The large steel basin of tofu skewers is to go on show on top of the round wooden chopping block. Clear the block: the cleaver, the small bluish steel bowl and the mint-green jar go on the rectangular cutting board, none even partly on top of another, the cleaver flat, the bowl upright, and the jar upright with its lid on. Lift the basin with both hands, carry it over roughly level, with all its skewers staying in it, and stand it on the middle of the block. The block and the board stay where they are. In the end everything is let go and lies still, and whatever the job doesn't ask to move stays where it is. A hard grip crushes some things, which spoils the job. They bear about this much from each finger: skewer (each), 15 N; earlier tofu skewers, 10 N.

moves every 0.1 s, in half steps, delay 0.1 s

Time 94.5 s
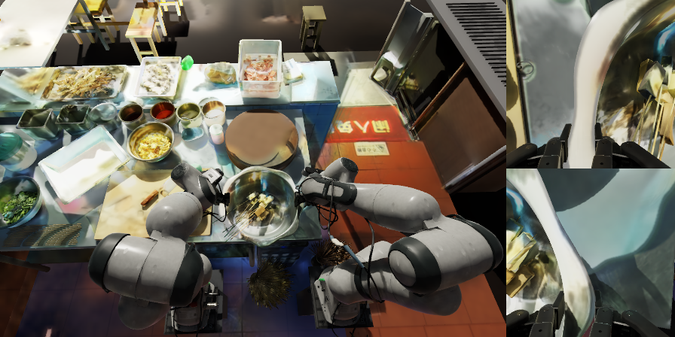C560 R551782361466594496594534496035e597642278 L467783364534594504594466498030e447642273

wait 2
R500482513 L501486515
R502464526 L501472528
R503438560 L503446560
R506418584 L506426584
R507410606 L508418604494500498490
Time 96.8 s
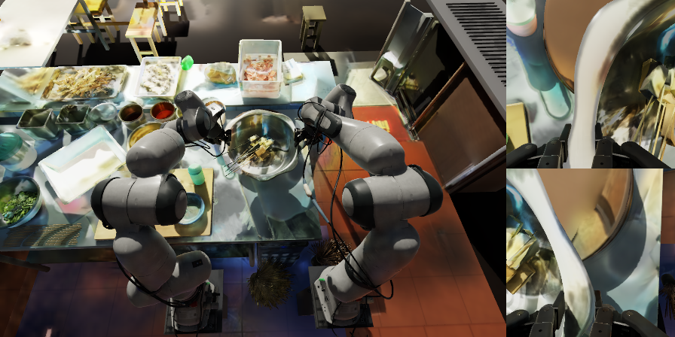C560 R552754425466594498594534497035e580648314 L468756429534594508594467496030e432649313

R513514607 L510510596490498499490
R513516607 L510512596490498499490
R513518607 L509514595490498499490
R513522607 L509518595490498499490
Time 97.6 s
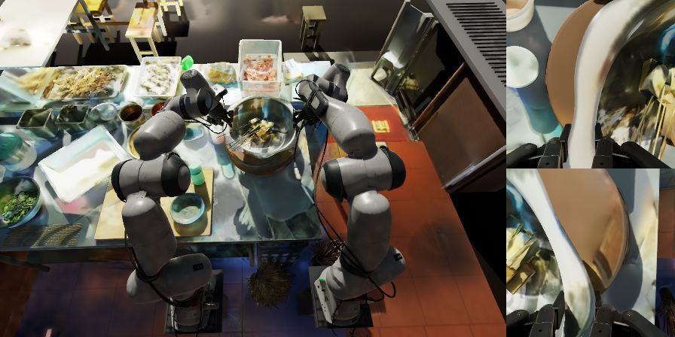C560 R553756456466594498594534497035e575666340 L469759460534594507594466496030e429668339

R512562584 L507556574492498499490
R510554564 L507548555492498499490
R510546547 L506540538492498499490
R510540533 L506532525492498499490
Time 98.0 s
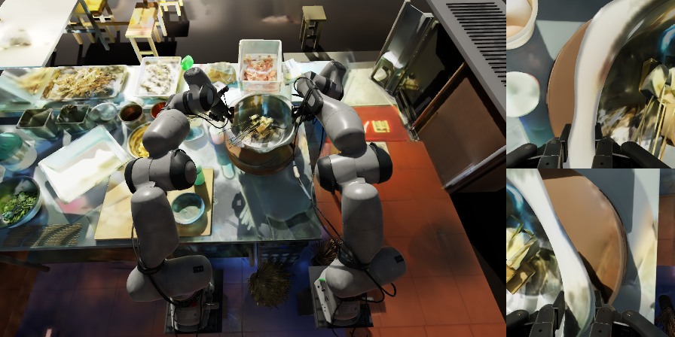C560 R553763465466594497594534497035e574676349 L470765469534594507594466497030e430679347

R510540522 L506530513494500500490
R510540514 L506530506494500500490
R510540508495502503490 L506530500494500500490
R509532503495502503490 L506520496494500500490
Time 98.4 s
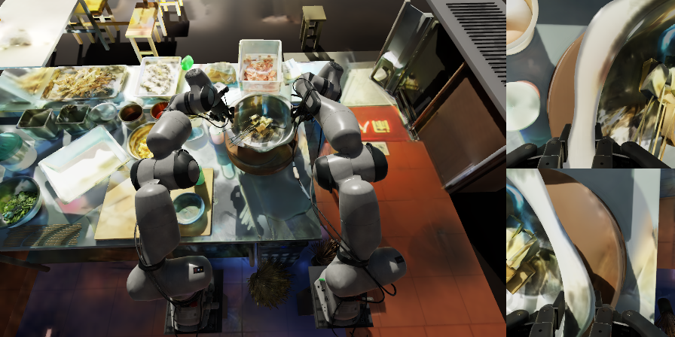C560 R553768469467594497594533498035e575682352 L470771472535594506594466497030e430685351

R511528497 L505516491
R510526495 L506514487
R509526490 L505514485
R511526487 L507514479
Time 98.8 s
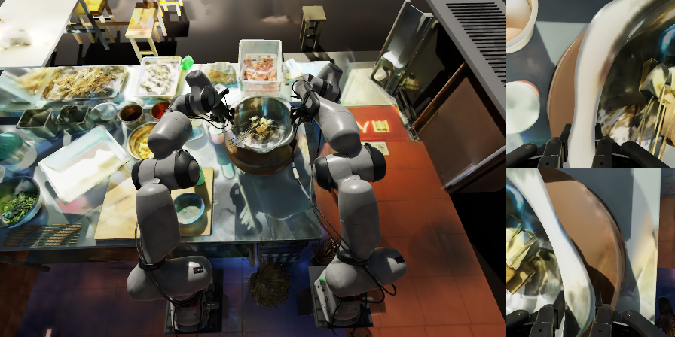C560 R553769469467594497594533497035e575683353 L470772472535594505594466497030e430686351

R510528482 L506516475
R509526484 L506514477
R511522487 L507510479
R510516489 L506504481
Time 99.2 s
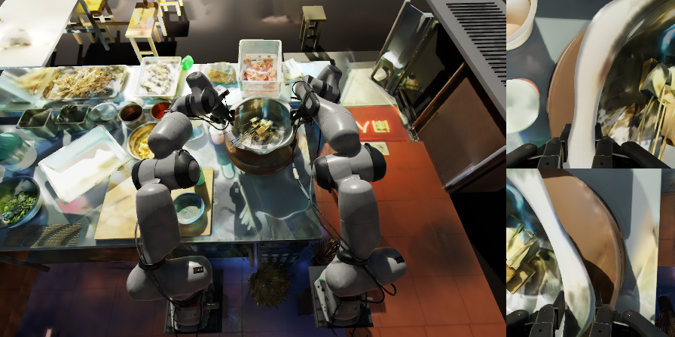C560 R553771468467594496594533497035e575683353 L470774471534594505594466497030e430686351

R509512490 L506502483
R509512490 L506500483
R509512490 L506500483
R508510490 L503500484
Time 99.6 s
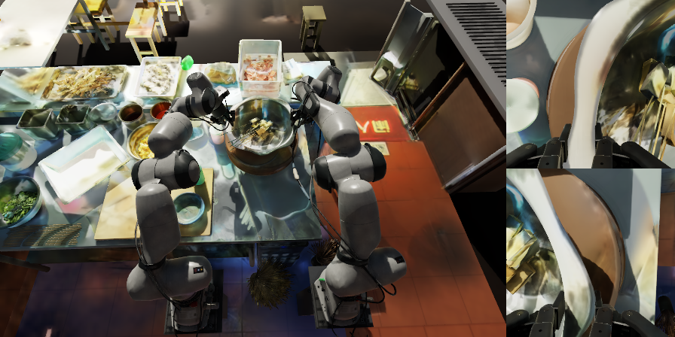C560 R553772467466594496594533497035e575683353 L470775471534594505594466497030e430686351

R507508492 L503500484
R506506496 L502500488
R506502500 L503500492
R505500504
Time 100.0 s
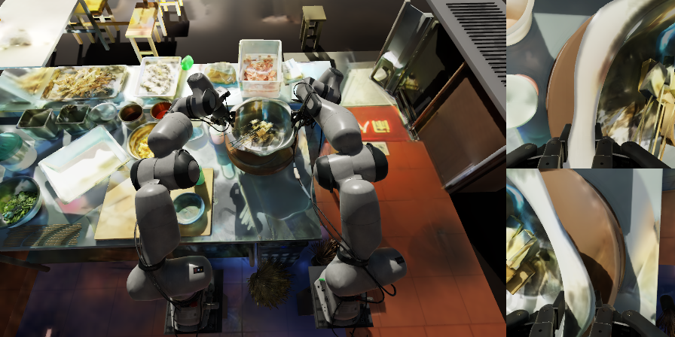C560 R554773466465594495594535497035e575682352 L470775469534594504594466497030e430684350

R504500506
R504500506
R504500506
R504500506
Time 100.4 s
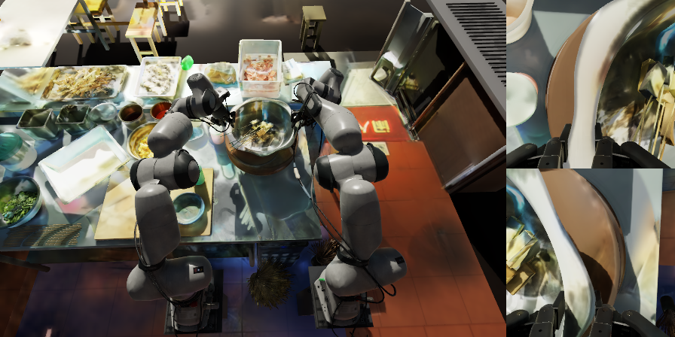C560 R554773466465594495594535497035e575681352 L470775469534594504594466498030e430684350

R504500506
R503500505
R503500505
R503500505
R501498503500502500526 L499500502500500500526
R502494501500500500526 L501500503500500500526
R502494501500500500526 L501500503500500500526
R503498497498500499517 L493504502499500502518
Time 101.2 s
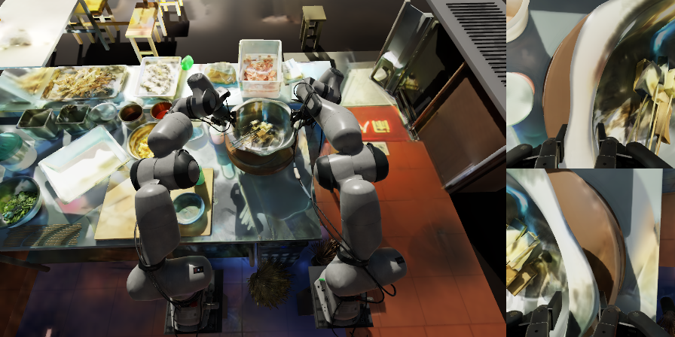C560 R553772467465594496594535497049e575681352 L472774469535594504594465497042e431684350

R519486494496502499507 L477488501499498502509
R532472494 L466468499
R544440494 L456434498
R551412492494502498500 L449408494
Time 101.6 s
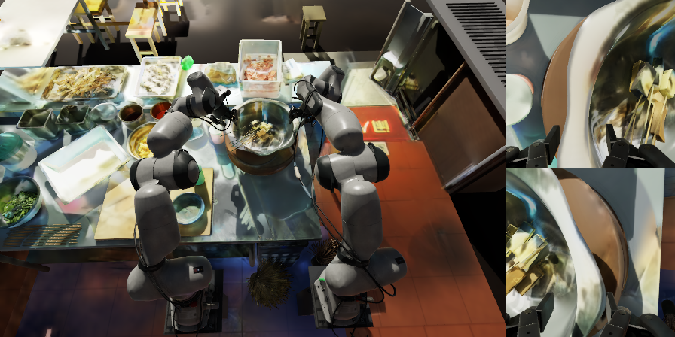C560 R553768468464593498593536498061e576680352 L471771469535593505593465497056e430682349

R556396491492500497528 L446394491499500502533
R556392489492500497528 L446392491499500502533
R542430488492500497524 L459430491497502501531
R529470489492502497515 L473468493497502501520
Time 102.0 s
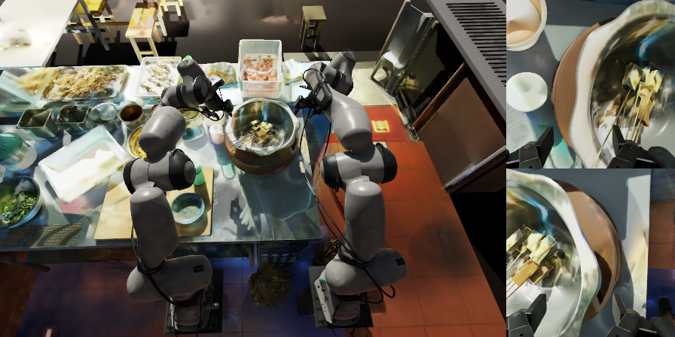C560 R560752468464593499593536498080e579677350 L465754469535593505594465498073e429678346

R516502489491502497505 L485500495497502501511
R511518487491500497500 L492514497
R511520487491500497500 L492516499
R510520489491500497500 L492516499
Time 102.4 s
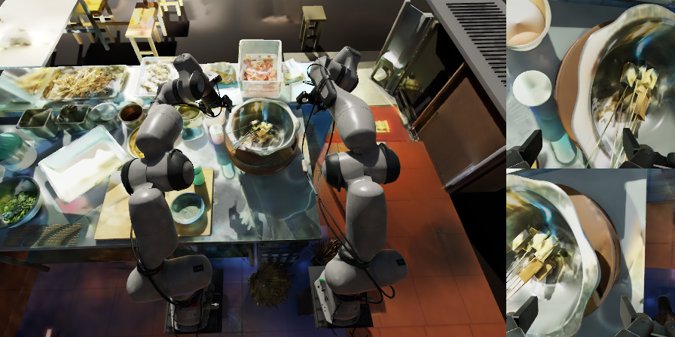C560 R561748468463593499593537498089e581677350 L464750468535594505594465498089e428676345

R511516493493500496500 L491514501
R509510499 L493510502
R504504501 L495506503
L497500503
